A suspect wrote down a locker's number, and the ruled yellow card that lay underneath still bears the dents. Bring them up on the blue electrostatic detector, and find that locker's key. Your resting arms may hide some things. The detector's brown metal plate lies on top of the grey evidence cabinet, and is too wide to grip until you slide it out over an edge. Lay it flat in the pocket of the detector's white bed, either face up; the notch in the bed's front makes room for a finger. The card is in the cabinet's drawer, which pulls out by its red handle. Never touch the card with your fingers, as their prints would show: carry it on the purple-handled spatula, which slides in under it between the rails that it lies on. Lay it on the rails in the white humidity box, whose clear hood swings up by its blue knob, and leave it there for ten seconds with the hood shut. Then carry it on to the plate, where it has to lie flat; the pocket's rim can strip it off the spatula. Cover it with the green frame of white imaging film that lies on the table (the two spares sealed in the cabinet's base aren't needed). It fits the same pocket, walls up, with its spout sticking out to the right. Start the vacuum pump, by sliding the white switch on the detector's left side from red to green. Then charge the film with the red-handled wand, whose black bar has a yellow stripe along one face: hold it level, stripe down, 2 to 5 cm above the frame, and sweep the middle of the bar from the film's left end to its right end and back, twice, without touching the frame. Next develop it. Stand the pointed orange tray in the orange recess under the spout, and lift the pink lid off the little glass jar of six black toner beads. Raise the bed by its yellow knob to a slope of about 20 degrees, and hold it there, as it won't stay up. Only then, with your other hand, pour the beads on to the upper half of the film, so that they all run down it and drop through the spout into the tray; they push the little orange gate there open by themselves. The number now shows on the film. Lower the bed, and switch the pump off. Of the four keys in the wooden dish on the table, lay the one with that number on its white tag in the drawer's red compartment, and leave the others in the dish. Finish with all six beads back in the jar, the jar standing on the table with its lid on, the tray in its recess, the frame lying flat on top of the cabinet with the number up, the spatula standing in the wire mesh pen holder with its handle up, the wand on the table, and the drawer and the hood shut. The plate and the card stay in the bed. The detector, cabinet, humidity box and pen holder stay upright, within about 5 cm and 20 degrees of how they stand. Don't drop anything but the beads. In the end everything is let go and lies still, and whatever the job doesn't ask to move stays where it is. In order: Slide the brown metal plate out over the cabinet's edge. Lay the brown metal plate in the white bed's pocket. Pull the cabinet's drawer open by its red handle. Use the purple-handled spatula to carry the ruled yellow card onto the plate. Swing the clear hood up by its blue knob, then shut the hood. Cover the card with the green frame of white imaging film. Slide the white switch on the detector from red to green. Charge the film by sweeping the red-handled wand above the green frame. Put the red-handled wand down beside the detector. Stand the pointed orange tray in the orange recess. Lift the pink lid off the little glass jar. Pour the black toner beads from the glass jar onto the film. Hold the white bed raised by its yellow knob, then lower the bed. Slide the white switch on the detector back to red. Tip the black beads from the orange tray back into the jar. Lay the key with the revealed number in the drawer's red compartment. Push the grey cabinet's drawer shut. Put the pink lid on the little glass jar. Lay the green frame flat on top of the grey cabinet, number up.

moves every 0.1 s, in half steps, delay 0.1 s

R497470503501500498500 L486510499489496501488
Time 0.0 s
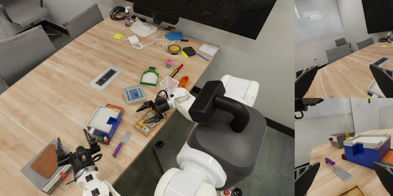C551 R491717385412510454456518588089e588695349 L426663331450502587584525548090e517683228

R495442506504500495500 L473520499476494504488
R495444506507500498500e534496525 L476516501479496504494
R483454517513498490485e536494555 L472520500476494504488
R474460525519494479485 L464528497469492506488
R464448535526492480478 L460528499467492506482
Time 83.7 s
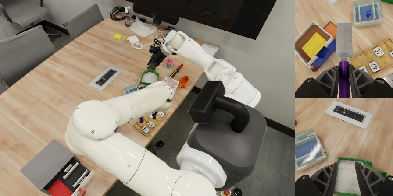C551 R503704477441580506509499600027e591658414 L487691377465587534590521537016e465599302

R519476572498524496500 L506472512497524503490
R511482547498516499500 L501480508499514502490e494498488
R501488518 L505480509497520503490e495500491
R501496506 L513476516493532505490
R499496504 L514474521494536508490
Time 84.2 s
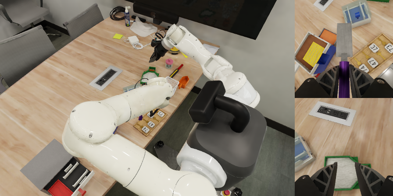C551 R506701487444582512521500598027e586654416 L489686379470588537595525517016e465597300

R499496504 L513476528498536509490
R497496503 L517484529498536509490
R499496502 L519490531498536512490
R499496502 L522496533498536512490
L524500534498536512490
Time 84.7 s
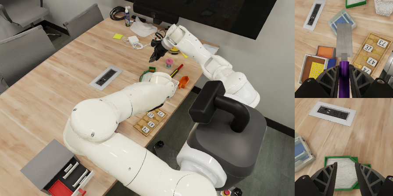C551 R506701487444582512521500598027e586654416 L493682386476587543592535483016e466596301

L524500534500534510490
L524500534500536510490
L522500533498536512490e522480518
L523500532498534512490e531466520
L516498534499536514490
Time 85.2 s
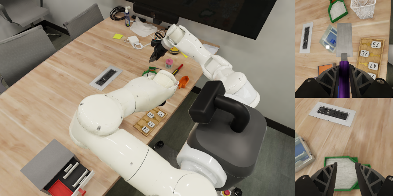C551 R506701487444582512521500598027e586654416 L499682395483585550578543454016e469596305

L516500534500536513490
L518500532500534513490e535470518
L518500532498534512490e541464520
L514498534499534514490
L514500534501534514490
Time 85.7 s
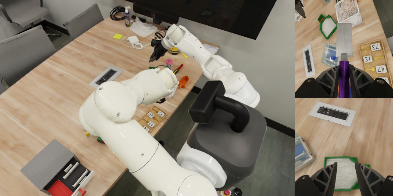C551 R506701487444582512521500598027e586654416 L505682404491584554553550431016e476589310

L516500534503534515490
L516500534503534515490
L516500534505532517490
L516500534506532518490
L519500534506532518490e512510517
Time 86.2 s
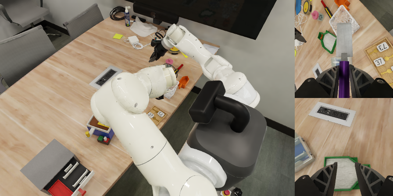C551 R506701487444582512521500598027e586654416 L511682412498581558521557421016e483587315

L516498534508532519490e507514516
L522500533507532516490
L522502533506532518490
L509502520504518511490
L506500518504516508490e494516508
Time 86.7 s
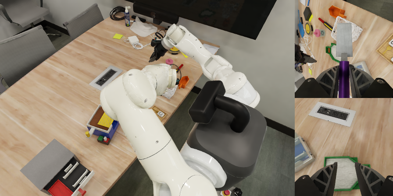C551 R506701487444582512521500598027e586654416 L516682420503578563489563423016e488589319

L508498522506520512490e491520508
L514498521505518509490
L511500512502510504490
L505502509502508504490
L504502511503510505490e489516504
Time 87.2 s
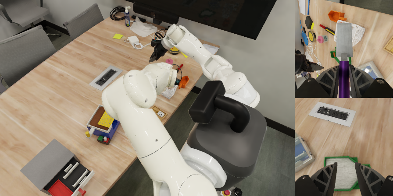C551 R506701487444582512521500598027e586654416 L519681424506576565474564428016e488591321

L506502512503510505490e487520503
L507498511502508504490
L507498511502510504490
L507498511502510504490
L502500510502506504490e489516501
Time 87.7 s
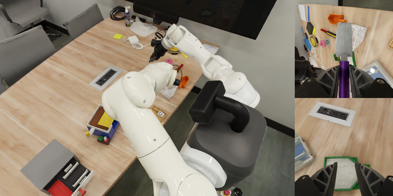C551 R506701487444582512521500598027e586654416 L521681427509575566465564432016e487593322

L501500506e487516500
hold
hold
hold
L509498515504514508490
L519500528507528516490
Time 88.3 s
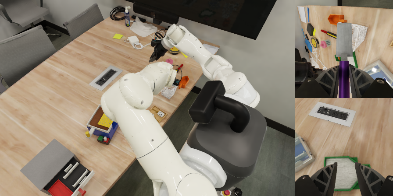C551 R506701487444582512521500598027e586654416 L521681428510574566460564434016e486596323

L520502532508534519490
L516500531509532518490e501526514
L512498530511530519490e494530511
L517502524510528516490
L516500521512528517490
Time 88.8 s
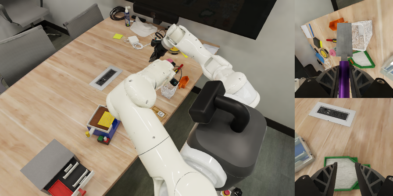C551 R506701487444582512521500598027e586654416 L526681436517571568433560455016e488600326

L511504519512528520490
L506502515515528523490e492520504
L504500511515528523490e484524500
L510500510513526518490
L510500513515526520490
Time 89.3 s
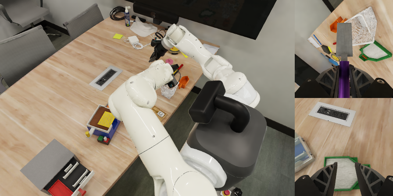C551 R506701487444582512521500598027e586654416 L529681440523565572415549483016e489603328

L505504509515528523490e495516503
L502502510515528523490e489522501
L507500511516526518490
L508500512516526518490
L507504511514526521490
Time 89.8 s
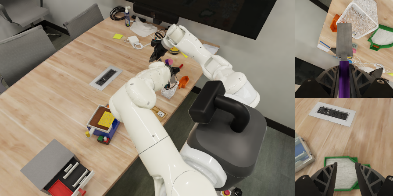C551 R506701487444582512521500598027e586654416 L531680443530559575406532512016e489606329

L504502511515526523490e493524502
L501500506510514513490e481528498
L502500507508512506490
L509500508511520514490
L502502507510516513490
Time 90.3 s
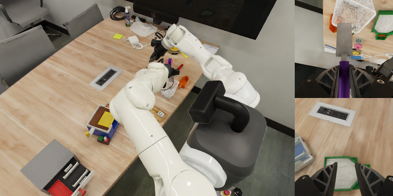C551 R506701487444582512521500598027e586654416 L533681445536556575407515533016e488610329

L502502507510516513490e493522502
L502502510512520517490e492526501
L507500508510516510490
L503498505505506504490
hold
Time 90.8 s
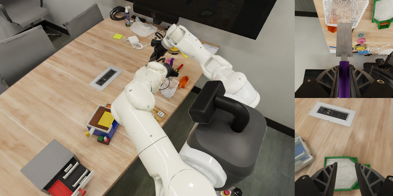C551 R506701487444582512521500598027e586654416 L534680447540553575412501547016e488613330

hold
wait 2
L500526497
L498550496500496500490
L499562494
L502562494499496502490e490556500
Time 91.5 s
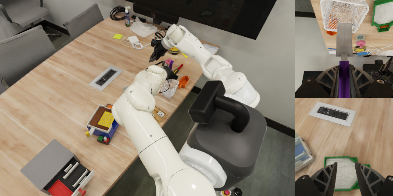C551 R506701487444582512521500598027e586654416 L533687447539553575411500546016e489617331

L500560497e488562498
L503554497499496494490
L500552500
L498550499
L501538498e501542496
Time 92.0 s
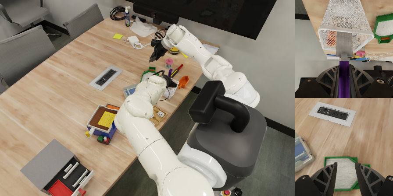C551 R506701487444582512521500598027e586654416 L533701446537553576410501543016e488629331

L498530499e498542493
L499522502
L499518502
L502516501
L501516498
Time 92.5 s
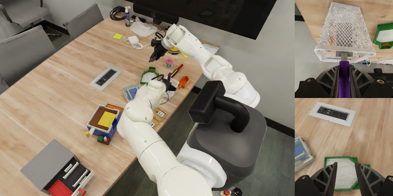C551 R506701487444582512521500598027e586654416 L533708446537553576410501543016e489637330

L501514498e498528493
L501514498e496530492
L500512503
L499506502
hold
